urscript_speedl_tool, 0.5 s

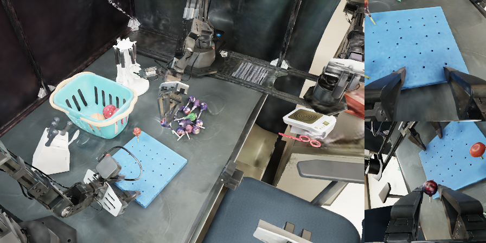R -45 648 605, -26 56 -79, -42 67 61, 23. L -149 758 446, 58 57 58, 70 1 -71, 63. Camera 782, 1 73 68, 100 -1 0

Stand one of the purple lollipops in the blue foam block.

speedl(in_tool([0.099, -0.016, 0.149, -0.47, 1.16, -1.01]), a=5) # right
rq_move(255) # right
speedl(in_tool([-0.002, 0.000, 0.001, 0.00, 0.00, 0.00]), a=5) # left
rq_move(0) # left
